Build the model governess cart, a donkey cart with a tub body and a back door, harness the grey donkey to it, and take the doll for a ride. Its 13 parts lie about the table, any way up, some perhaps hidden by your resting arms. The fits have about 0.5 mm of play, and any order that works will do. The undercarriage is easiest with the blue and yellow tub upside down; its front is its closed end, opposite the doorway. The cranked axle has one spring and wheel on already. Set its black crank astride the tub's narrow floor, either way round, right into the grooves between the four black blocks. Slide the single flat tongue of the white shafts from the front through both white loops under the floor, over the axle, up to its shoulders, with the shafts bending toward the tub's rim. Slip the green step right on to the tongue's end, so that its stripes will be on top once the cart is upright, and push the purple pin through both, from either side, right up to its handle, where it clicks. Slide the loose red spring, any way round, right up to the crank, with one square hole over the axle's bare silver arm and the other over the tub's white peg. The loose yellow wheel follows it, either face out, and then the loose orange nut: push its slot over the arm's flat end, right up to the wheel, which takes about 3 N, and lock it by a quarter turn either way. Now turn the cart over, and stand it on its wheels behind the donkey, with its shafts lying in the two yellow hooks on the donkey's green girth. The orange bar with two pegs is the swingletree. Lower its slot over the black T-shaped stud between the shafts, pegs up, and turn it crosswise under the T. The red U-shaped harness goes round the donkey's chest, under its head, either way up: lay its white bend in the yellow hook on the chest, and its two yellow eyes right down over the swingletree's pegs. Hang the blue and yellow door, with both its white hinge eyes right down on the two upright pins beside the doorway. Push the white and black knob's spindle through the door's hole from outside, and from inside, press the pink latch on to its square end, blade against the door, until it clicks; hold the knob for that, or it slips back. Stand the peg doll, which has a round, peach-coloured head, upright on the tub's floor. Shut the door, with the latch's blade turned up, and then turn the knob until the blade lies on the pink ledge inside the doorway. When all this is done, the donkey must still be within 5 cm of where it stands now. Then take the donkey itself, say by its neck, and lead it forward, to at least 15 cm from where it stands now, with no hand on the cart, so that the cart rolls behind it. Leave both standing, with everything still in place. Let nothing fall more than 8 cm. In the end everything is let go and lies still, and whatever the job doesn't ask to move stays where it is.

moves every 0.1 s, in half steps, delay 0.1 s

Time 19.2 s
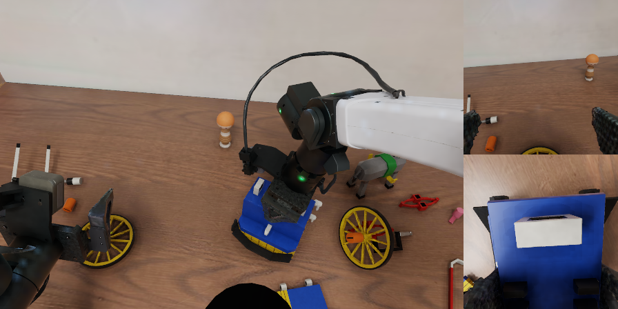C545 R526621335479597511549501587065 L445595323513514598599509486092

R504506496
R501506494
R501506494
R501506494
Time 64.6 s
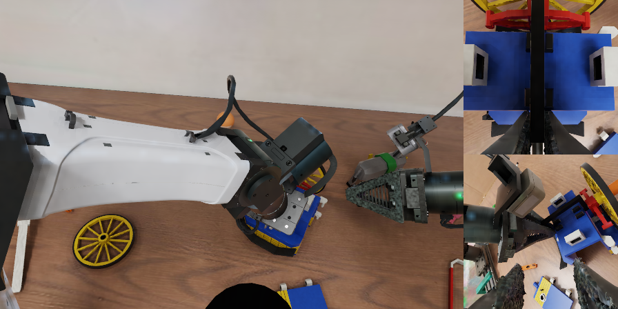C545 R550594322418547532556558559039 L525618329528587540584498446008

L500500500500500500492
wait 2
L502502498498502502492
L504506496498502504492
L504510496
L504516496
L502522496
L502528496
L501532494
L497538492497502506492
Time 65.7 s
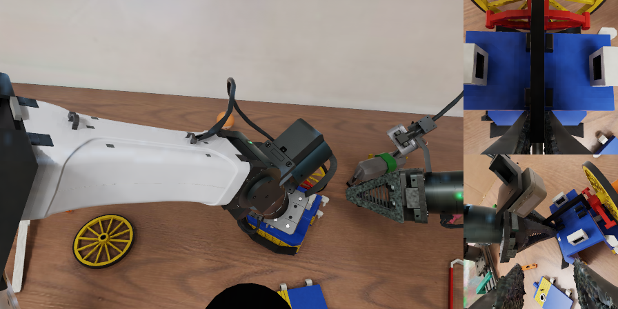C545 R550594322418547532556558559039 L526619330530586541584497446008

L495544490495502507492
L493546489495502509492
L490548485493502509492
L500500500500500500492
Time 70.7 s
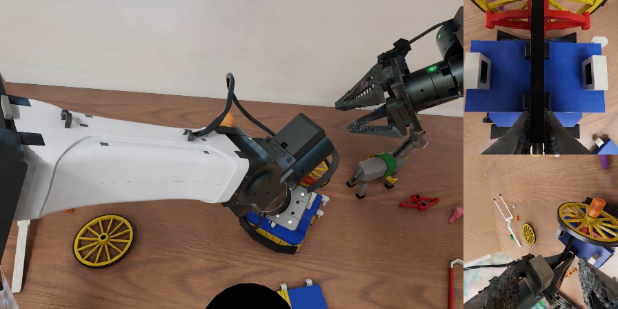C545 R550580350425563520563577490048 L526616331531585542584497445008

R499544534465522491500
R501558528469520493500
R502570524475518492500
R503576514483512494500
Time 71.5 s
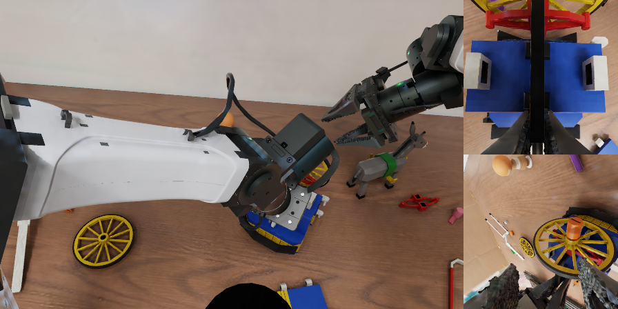C545 R550594357429568518561572468048 L526616331531585542584497445008

R501552492491500495500
R499546490491500495500
R499538494493500495500
R499542492493500495500
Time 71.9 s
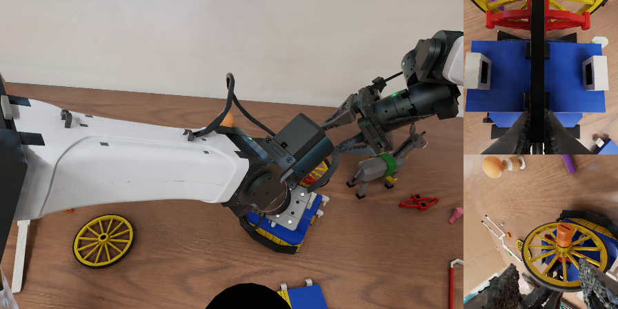C545 R550599357429568518561572467048 L526616331531585542584497445008

R501542494491500495500
R501540492492500497500
R501534492494500497500
R501530492494500497500
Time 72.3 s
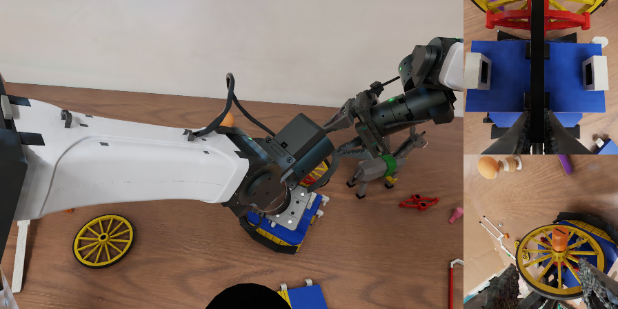C545 R550601357429568518561572467048 L526616331531585542584497445008

R501526492494500497500
R501524494494500497500
R501524494494500497500
R502520496494500497500
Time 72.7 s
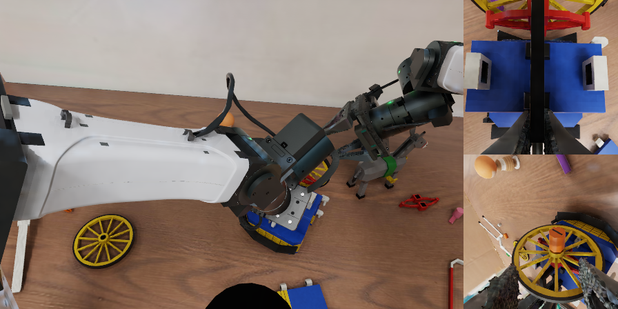C545 R550602357429568517561572466048 L526616331531585542584497445008

R502516496
R500508498
hold
hold
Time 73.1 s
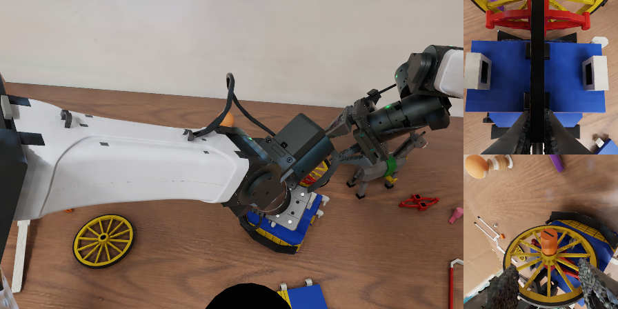C545 R550605356430570515562570465048 L526616331531585542584497445008

hold
hold
R488514505
R479526510502502500500
R480526506
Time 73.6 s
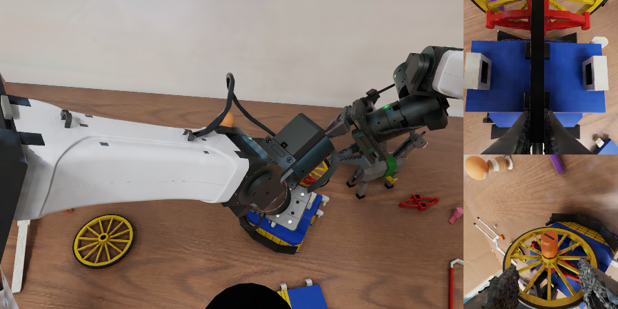C545 R549606357430570516562570466048 L526616331531585542584497445008

R480524500
R484520504
R486516503
R486516499
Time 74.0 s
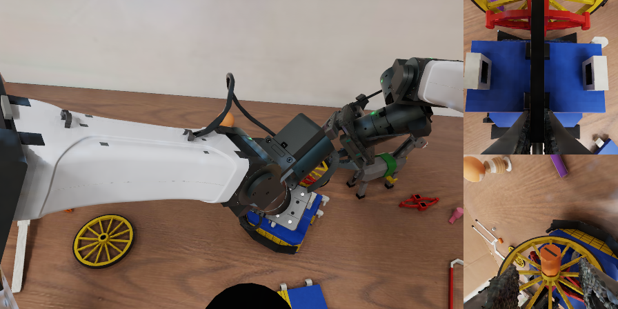C545 R546610358430570517562570466048 L526616331531585542584497445008

R488514501
R488514501
R490512501
R490514499
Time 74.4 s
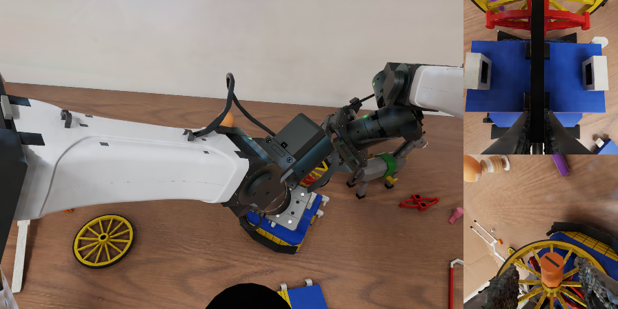C545 R544612359430570517562570465048 L526616331531585542584497445008

R490514501
R490512501
R494508501
R498504498
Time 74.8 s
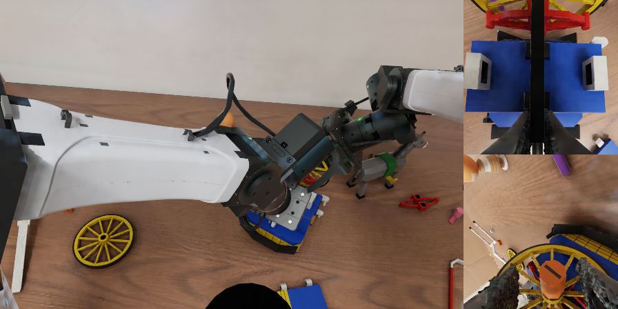C545 R542614359430570516562570465048 L526616331531585542584497445008

hold
hold
hold
R500500500502500500460
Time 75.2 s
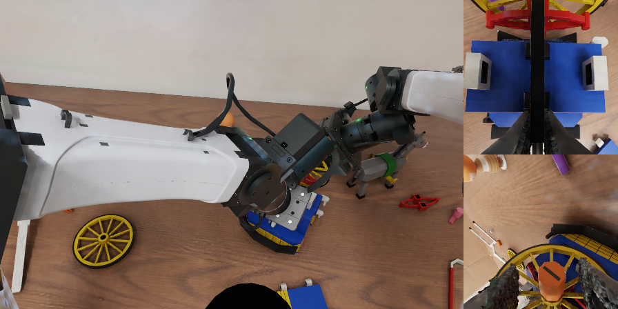C545 R542614359430570516562570464048 L526616331531585542584497445008

R500500500502500500460
R500498500500500500481
R500498500500500500489
R500498500500500500489
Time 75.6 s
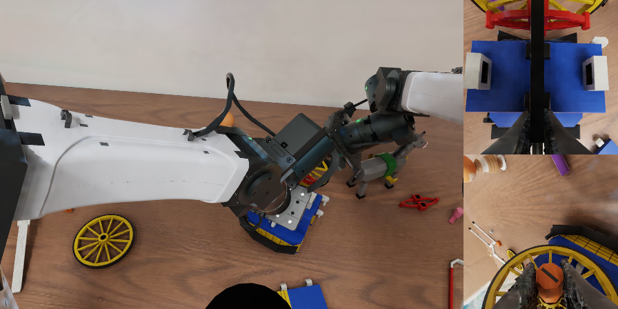C545 R542615359430570516562570465018 L526616331531585543584497446008

R500498500500500500489
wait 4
L500500500500500498522
L500500500500500498522
L500502498500500500515
L496510496
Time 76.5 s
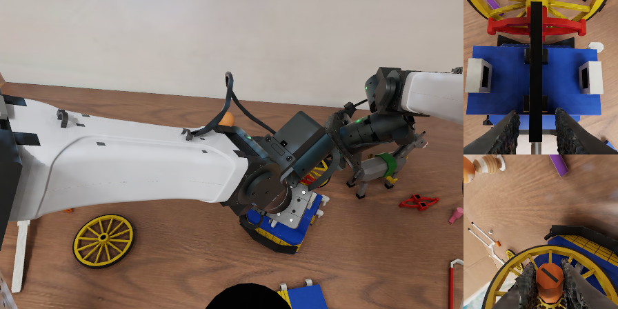C545 R542615359431570516562570464018 L527615331532584543584496445028

R498496500 L496512496
R498496500 L496512496
R498496500 L496510496
R498496500 L496512496
R498496500 L491500491
R498496500 L486488483
R498496500 L482474478
R498496500 L484462478
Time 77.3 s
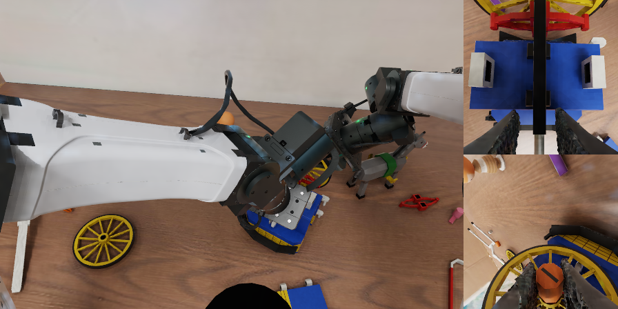C545 R542615359431571516563569464018 L526615330531585543584497446029

L488462479
L492470479
L492478483
L494480484
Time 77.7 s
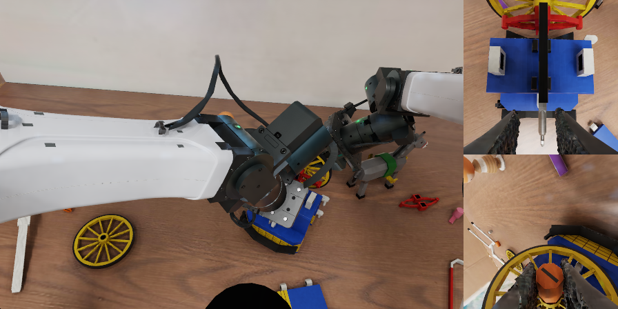C545 R542615359431571516563569464018 L523609328531585543584497445029

L497478486
L497478486
L497478488
L499478490
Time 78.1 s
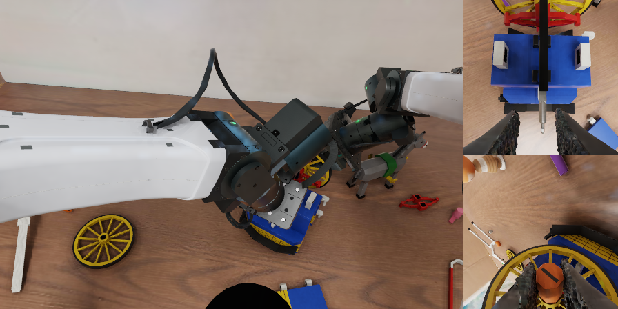C545 R542615359431570516562570464018 L522607326530585542584497445029

L503482492
L505486493
L506488495
L504488496
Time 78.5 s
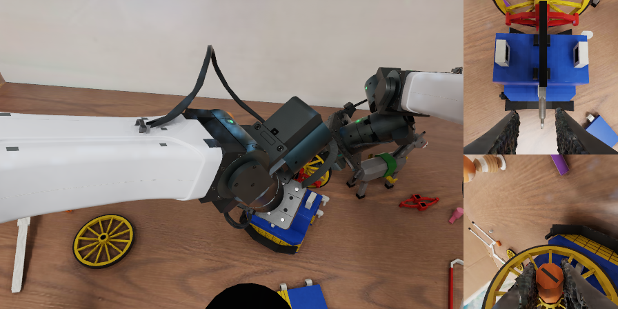C545 R542615359431570516562570464018 L521606326530585543584497445029

L504488498
L506488497
L504490500
L504492502
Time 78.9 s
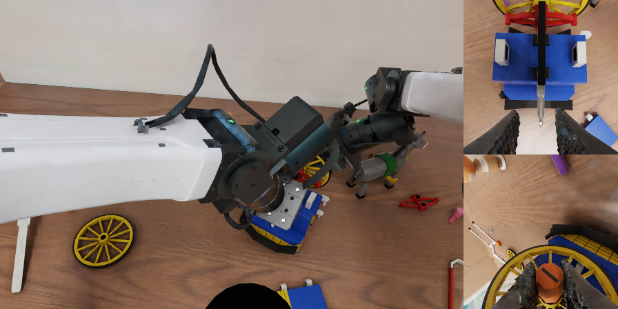C545 R542615359431570516562570464018 L522606325531585543584497446029

L502496502
hold
hold
hold
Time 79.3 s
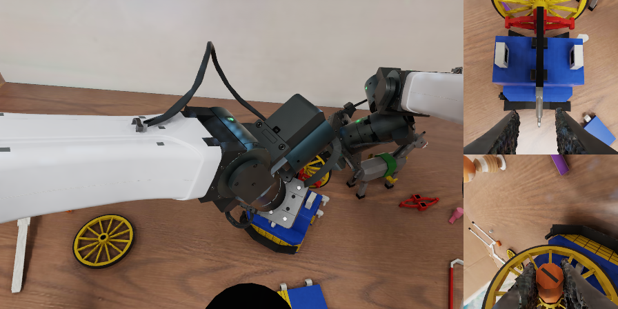C545 R542615359431570516562570464018 L522605325531585543584497446029

R502504502498500502490
R504510502495502507490
R504514502491502509490
R502522502489504509490
R503524506491504507490
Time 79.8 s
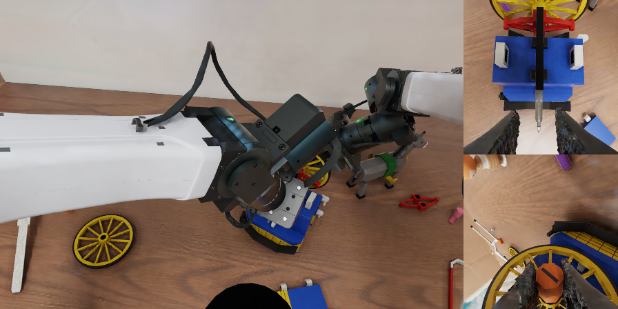C545 R541614358429569515560571463018 L522605325531585543584497446029

R505522506492502505490
R507516507
R507514507
R509514509
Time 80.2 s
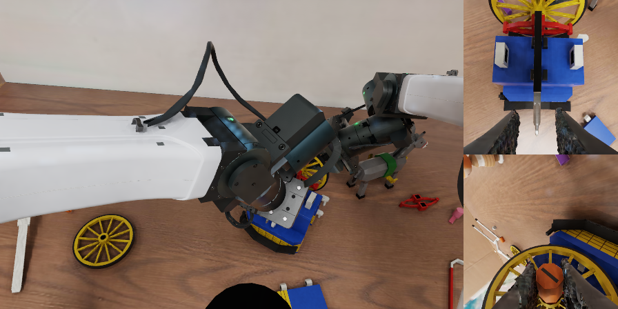C545 R540616357427568513559571461018 L522605325531585543584497446029

R509514509
R509512505
R506506503
R504500504
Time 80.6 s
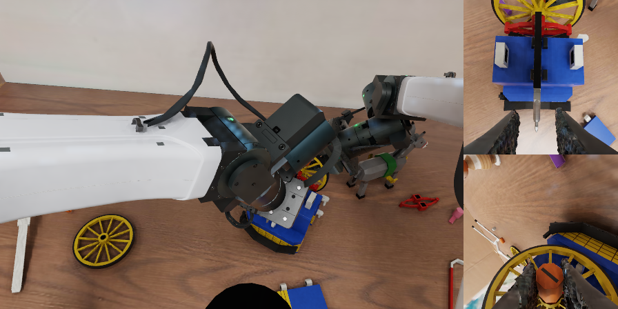C545 R541617358427567512558570459018 L522605325531585543584497446029

hold
hold
hold
R500508500
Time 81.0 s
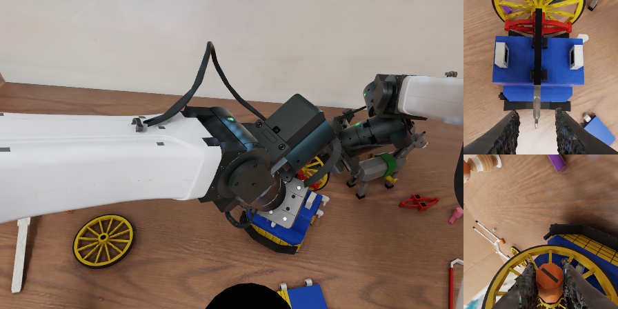C545 R541617359427567513558571460018 L522605325531585543584497446029

R500512498
R500510498
R500508498
R500508498
R500508498
R500506498
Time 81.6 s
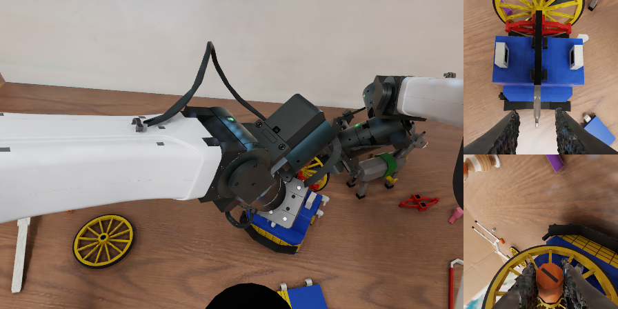C545 R541618359427567513558571460018 L522605325531585543584497446029

R500506496
R499506494
R499506494
R499506494
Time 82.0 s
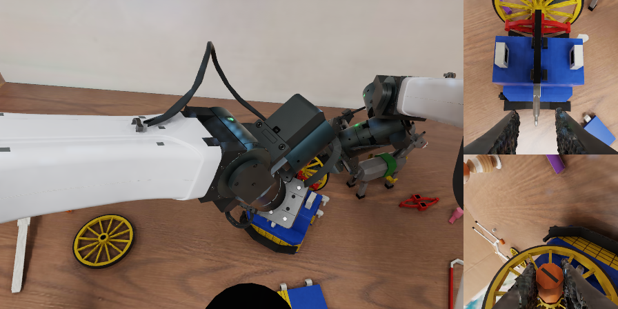C545 R541618359427567513558571460018 L522605325531585543584497446029

R500506496
R500504496
hold
hold
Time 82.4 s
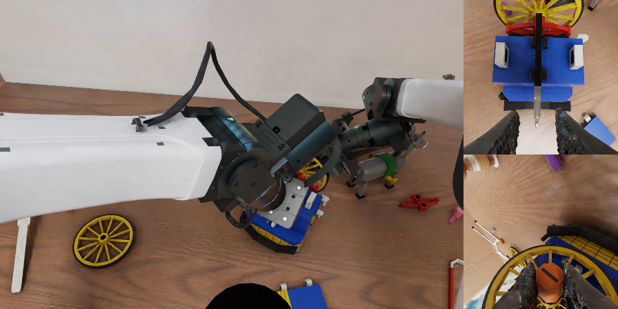C545 R541618358427567513558571460018 L522605325531585543584497446029

hold
hold
R500502500
R500504500
R500510500
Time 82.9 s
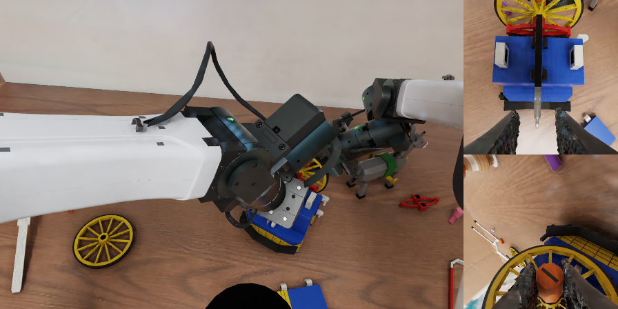C545 R541619358427567512558571459018 L522605325531585543584497446029

R500514500
R500518500
R498520500
R498522498
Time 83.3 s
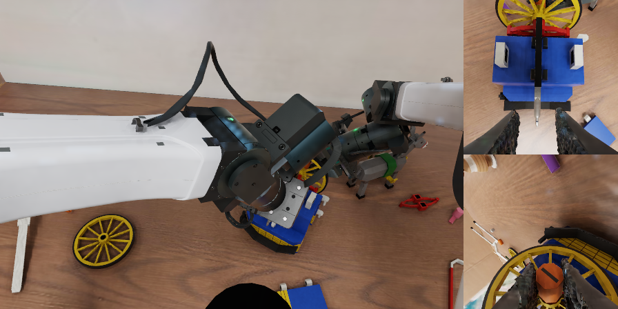C545 R541620358427567513558571460018 L522605325531585543584497446029

R498522498
R498522498
R498522498
R498520498
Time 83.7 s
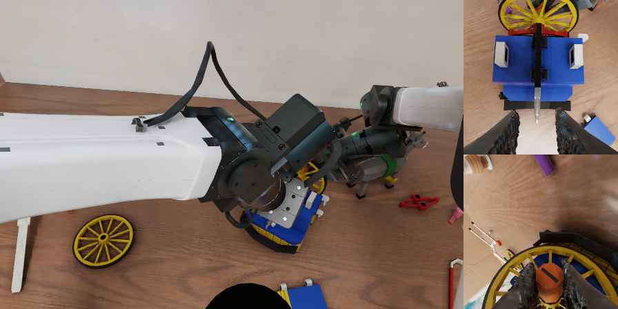C545 R541623358427567513558571460018 L522605325531585543584497446029

R498520498
R498514498
R498512498
R498510498
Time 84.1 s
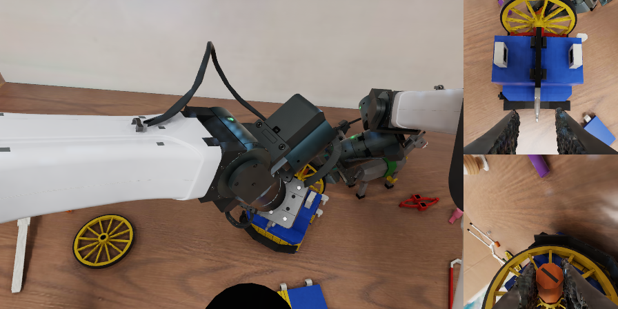C545 R541625358427567513558571460018 L522605325531585543584497446029

R498508498
R498508498
R498508498
R498506498
R498504498
R500504498
R500504498
R500504498
R500504498
R502504498
R502504500
R502504498
R500504498
R500504498
R500500500
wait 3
R500500500502500498490
R500500500504500496490
R500502500
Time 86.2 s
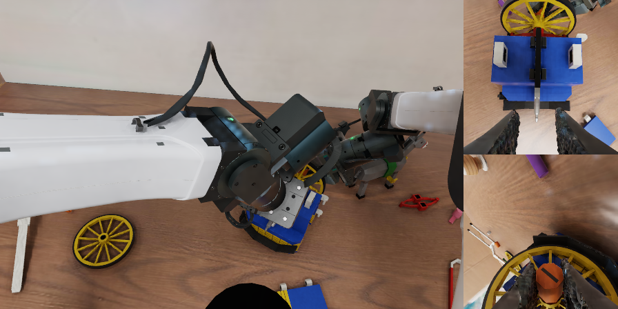C545 R541625358427567513557571460018 L522605325531585543584497446029

R500504500503500494490
R500500500500500500490
hold
hold
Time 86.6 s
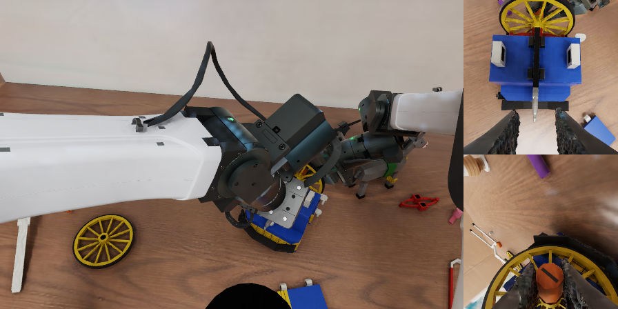C545 R541625359426566514556572459018 L522605325531585543584497446029

hold
R500502500500500498514 L468506503496492504500
R502502500500500498512 L438510506497484510500
R502502500500500498509 L414514507495478515500
R498494502 L421506512499478510500
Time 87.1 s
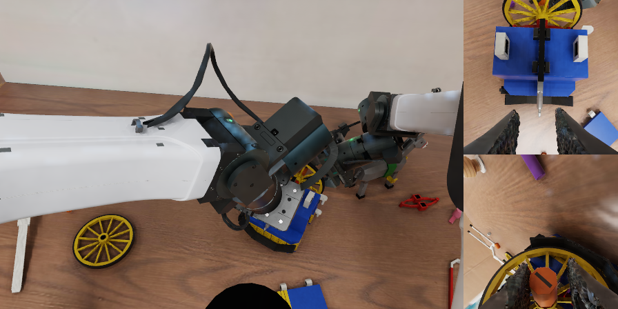C545 R541626358427567513557571459029 L518607324527587542585499448029

R498490502 L419496516501476508500
R498490502 L411498513501474510500
R498492502 L397504512499470512500
R498490502 L423500510501476508500
